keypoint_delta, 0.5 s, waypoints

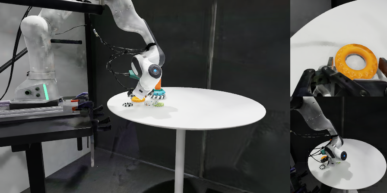R -42 318 1329, -26 55 79, 95 0 32, 87. Camera 345, 0 23 97, 100 0 0

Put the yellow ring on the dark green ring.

R501510506498505496506504499
